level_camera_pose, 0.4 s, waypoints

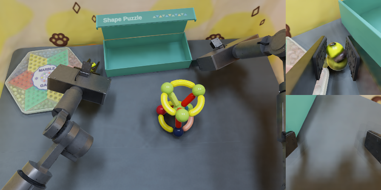R 225 616 430, -24 85 47, 89 -1 46, 94. L -181 604 395, 8 51 86, 95 22 -21, 25. Camera 647, -1 91 41, 100 1 0
R556654358476585547589499546094 L455651349508551586595522479025

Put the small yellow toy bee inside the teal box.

R555654357476585547589500547094 L456647349507551586595523479016
